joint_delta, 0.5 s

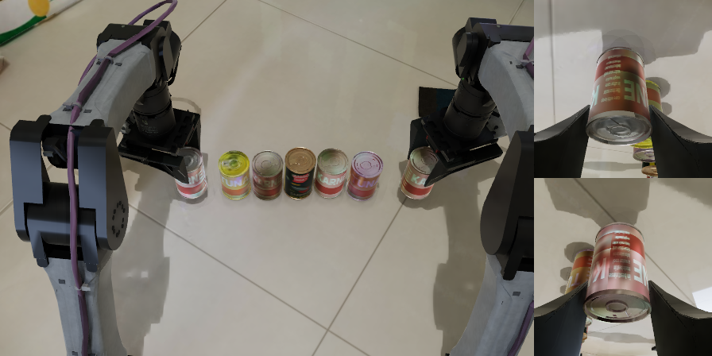R joints -5 115 101 -75 0 64, 370 -232 103, 0 0 -100, -94 -35 0, 53. L joints -5 119 102 -75 0 -80, 381 159 88, -3 1 -100, 96 -26 -3, 53. Camera -102 21 806, 54 0 -84, 1 -100 0

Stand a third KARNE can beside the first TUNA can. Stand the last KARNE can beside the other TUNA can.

R517525503509495645460 L493507501507506492459
